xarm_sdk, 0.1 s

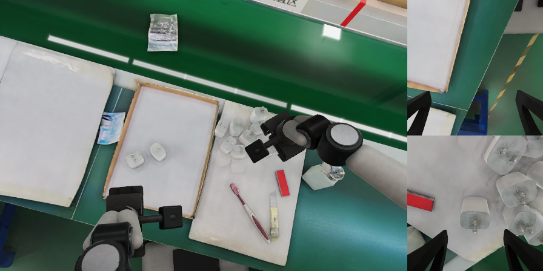R 460 -194 105, 0 -1 -100, 91 41 -1, 59. L 302 179 148, 0 0 -100, -100 1 0, 89. Camera 304 88 796, 26 -13 -96, -10 -99 11
right.set_servo_cartesian([459.8, -194.1, 104.7, -179.6, 0.6, 114.0])
right.set_gripper_position(561)
left.set_servo_cartesian([301.6, 178.7, 148.3, 179.8, 0.0, -90.9])
left.set_gripper_position(841)

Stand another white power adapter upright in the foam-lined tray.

right.set_servo_cartesian([459.2, -197.6, 103.8, -179.6, -0.1, 113.8])
right.set_gripper_position(567)
